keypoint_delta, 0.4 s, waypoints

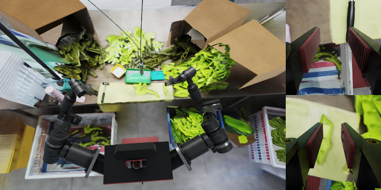R 222 1184 581, -9 94 33, 97 1 24, 26. L -416 1145 467, 1 98 18, 100 0 -8, 40. Camera 1279, 0 93 37, 100 0 0

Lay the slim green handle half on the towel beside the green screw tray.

R474535489453499507575499500 L500500500505500500496500500
